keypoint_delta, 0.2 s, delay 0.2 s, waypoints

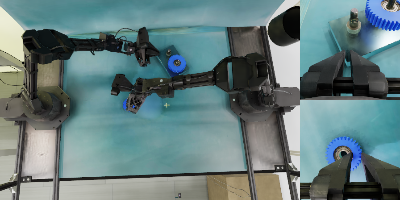R -82 848 179, -38 93 -3, 28 15 95, 14. L 39 846 413, 86 50 9, 10 0 -99, 6. Camera 884, 0 98 21, 100 0 0

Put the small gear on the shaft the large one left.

R497477498502501513494497487 L499507495497505503498506494
